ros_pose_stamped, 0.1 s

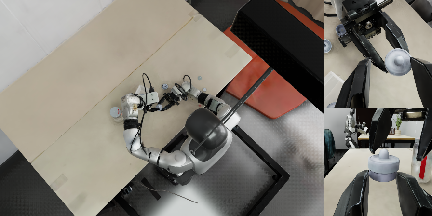R 263 3 92, 3 98 20, 100 -3 -2, 26. L 276 12 122, -38 -59 -71, -84 54 0, 39. Camera -24 255 1392, 21 -19 -96, -67 -74 0
right_pose: {position: {x: 0.2632, y: 0.0029, z: 0.0919}, orientation: {x: -0.458, y: -0.435, z: -0.553, w: 0.543}}
right_gripper: {position: 0.0255}
left_pose: {position: {x: 0.2755, y: 0.0117, z: 0.1222}, orientation: {x: 0.445, y: -0.810, z: 0.182, w: 0.335}}
left_gripper: {position: 0.0393}

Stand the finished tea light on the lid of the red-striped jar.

right_pose: {position: {x: 0.2653, y: 0.0019, z: 0.0916}, orientation: {x: -0.464, y: -0.432, z: -0.556, w: 0.538}}
right_gripper: {position: 0.0000}
left_pose: {position: {x: 0.2737, y: 0.0118, z: 0.1212}, orientation: {x: 0.443, y: -0.810, z: 0.178, w: 0.342}}
left_gripper: {position: 0.0403}
